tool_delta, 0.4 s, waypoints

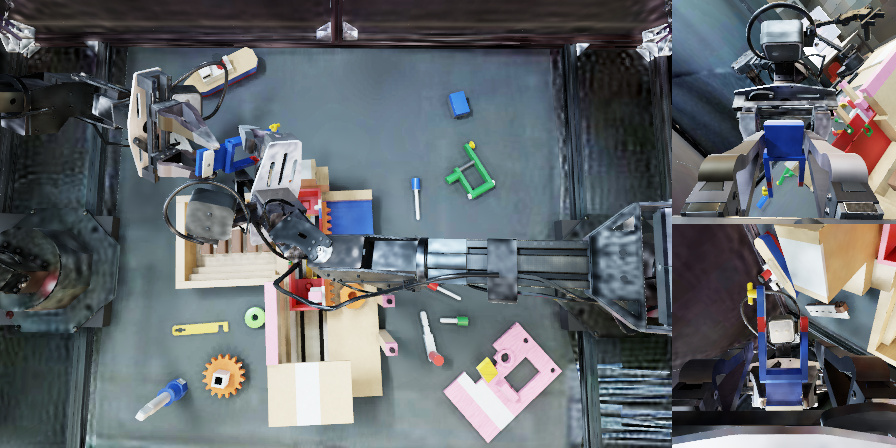R -123 521 156, -57 46 68, -27 67 -69, 60. L -162 493 144, 89 -13 -44, -24 69 -69, 33. Camera 699, 0 99 12, 100 0 0

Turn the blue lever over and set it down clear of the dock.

R500499500500499499501 L500500500500500500467
